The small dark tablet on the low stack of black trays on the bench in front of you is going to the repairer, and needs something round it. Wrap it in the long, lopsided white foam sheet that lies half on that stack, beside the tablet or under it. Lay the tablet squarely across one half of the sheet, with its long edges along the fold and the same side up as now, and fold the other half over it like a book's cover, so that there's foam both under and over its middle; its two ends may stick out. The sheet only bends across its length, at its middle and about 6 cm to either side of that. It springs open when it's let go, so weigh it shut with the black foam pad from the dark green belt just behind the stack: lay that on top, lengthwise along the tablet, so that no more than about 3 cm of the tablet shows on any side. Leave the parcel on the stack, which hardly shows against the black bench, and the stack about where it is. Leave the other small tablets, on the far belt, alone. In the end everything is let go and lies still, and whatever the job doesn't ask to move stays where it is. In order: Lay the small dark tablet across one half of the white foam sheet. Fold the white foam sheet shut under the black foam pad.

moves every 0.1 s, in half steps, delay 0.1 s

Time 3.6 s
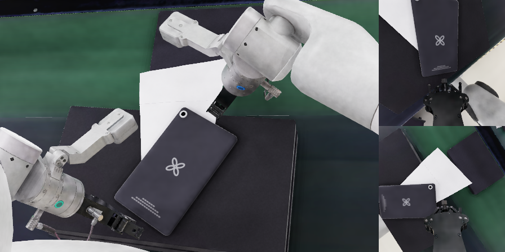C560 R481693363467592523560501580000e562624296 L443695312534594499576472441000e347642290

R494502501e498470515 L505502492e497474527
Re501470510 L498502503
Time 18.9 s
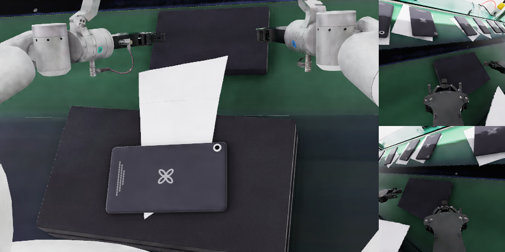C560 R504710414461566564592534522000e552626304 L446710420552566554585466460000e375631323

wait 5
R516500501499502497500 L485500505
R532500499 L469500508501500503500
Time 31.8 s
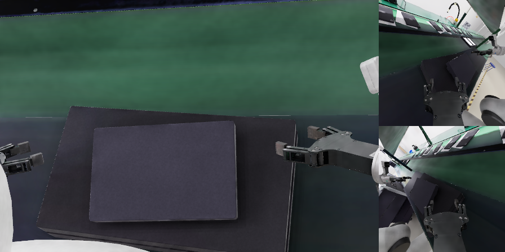C560 R511681337427545552569550553070e582602243 L403680342576545546564450443070e328596259

hold
hold
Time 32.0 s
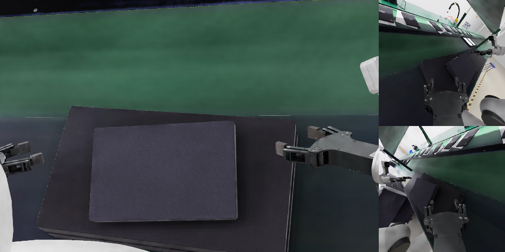C560 R511681337427545552569550553070e582602243 L403680342576545546564450443070e328596259

done
